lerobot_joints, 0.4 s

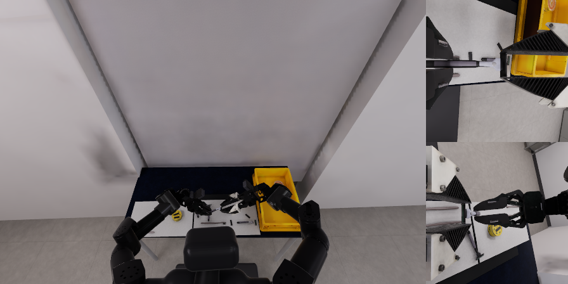R joints -70 -43 105 -66 -63 -6 56, 475 -53 236, -8 84 -54, 98 -3 -20, 38. L joints -48 34 -67 -78 24 22 -54, 468 26 195, -5 -72 -69, -99 -4 11, 13. Camera -55 -47 1398, 69 4 -73, 2 -100 -4
{"right_j1.pos": -70.3, "right_j2.pos": -43.0, "right_j3.pos": 104.6, "right_j4.pos": -66.4, "right_j5.pos": -63.3, "right_j6.pos": -6.5, "right_j7.pos": 56.1, "right_grip.pos": 46, "left_j1.pos": -48.5, "left_j2.pos": 33.7, "left_j3.pos": -66.6, "left_j4.pos": -78.3, "left_j5.pos": 24.3, "left_j6.pos": 22.2, "left_j7.pos": -54.4, "left_grip.pos": 16}

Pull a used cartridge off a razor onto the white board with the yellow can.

{"right_j1.pos": -70.2, "right_j2.pos": -44.0, "right_j3.pos": 104.6, "right_j4.pos": -65.9, "right_j5.pos": -63.2, "right_j6.pos": -7.4, "right_j7.pos": 57.5, "right_grip.pos": 0, "left_j1.pos": -48.5, "left_j2.pos": 33.8, "left_j3.pos": -66.6, "left_j4.pos": -79.0, "left_j5.pos": 24.5, "left_j6.pos": 23.0, "left_j7.pos": -54.0, "left_grip.pos": 0}
